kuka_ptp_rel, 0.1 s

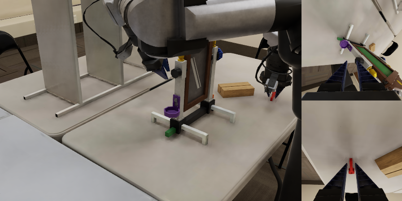R joints -39 -78 75 -119 138 -67 58, 233 -384 21, 5 -21 -98, 99 17 1, 26. L joints -66 72 -53 -93 113 73 32, 387 151 247, -1 -50 -86, 43 -78 45, 32. Camera -206 912 640, 58 -68 -45, -76 -65 0

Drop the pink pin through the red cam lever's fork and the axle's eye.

R: PTP_REL {A1 0.04, A2 0.07, A3 0.03, A4 0.30, A5 0.00, A6 0.21, A7 -0.17}
R: GRIP(25.6)
L: GRIP(32.0)
